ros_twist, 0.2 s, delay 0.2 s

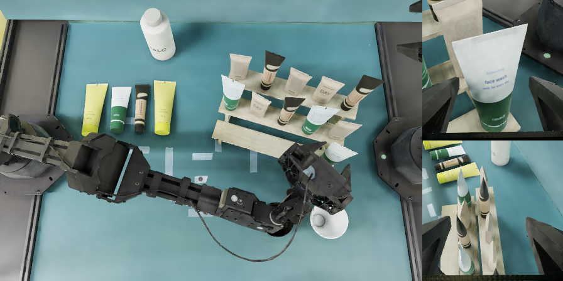R 90 -254 404, 33 80 -50, 92 -39 0, 62. L -20 -239 119, 65 -69 -32, -73 -69 0, 60. Camera -173 -2 778, 27 3 -96, 2 -100 -3

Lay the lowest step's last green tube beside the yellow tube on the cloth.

right_twist: {linear: {x: 0.000, y: 0.000, z: 0.000}, angular: {x: 0.00, y: 0.00, z: 0.00}}
right_gripper: {position: 0.062}
left_twist: {linear: {x: -0.001, y: 0.001, z: 0.001}, angular: {x: 0.00, y: 0.00, z: 0.00}}
left_gripper: {position: 0.060}
